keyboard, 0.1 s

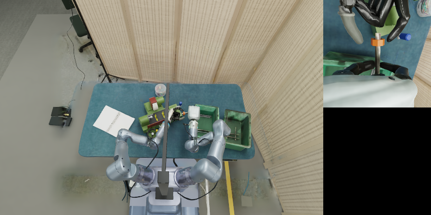R 189 1175 598, -4 94 34, -12 -34 93, 9, tips 1 107 99, -20 120 130, -26 79 87, -42 75 79, -59 69 78. L 133 1172 588, 99 0 12, -12 0 99, 46, tips 4 86 124, 21 127 146, 30 69 105, 44 68 91, 58 62 77. Camera 1407, -2 88 48, 100 2 0

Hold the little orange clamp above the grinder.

R> x9 L> d3 x2
